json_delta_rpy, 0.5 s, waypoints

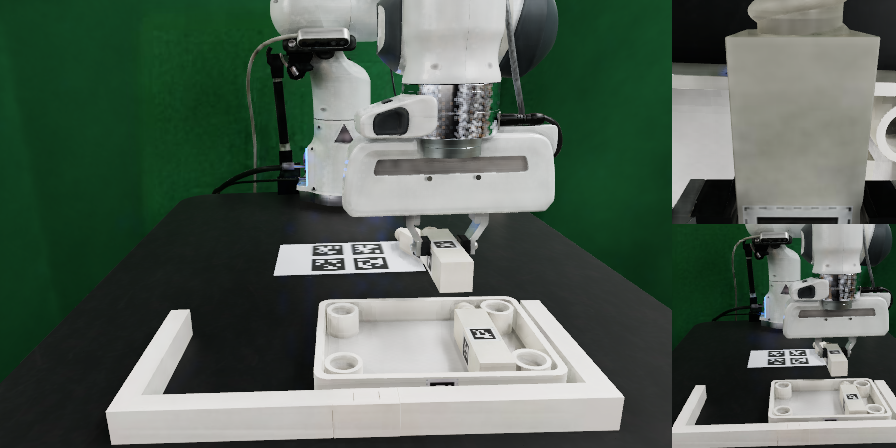R 540 48 101, 0 0 -100, 5 100 0, 30. Camera 1021 -97 274, -95 7 -29, 9 100 -2

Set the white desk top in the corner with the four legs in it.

{"arm": {"position": {"x": 37.1, "y": -30.4, "z": -3.9}, "rotation": {"roll": 0.0, "pitch": 0.0, "yaw": -2.0}, "grip": 0.24}}
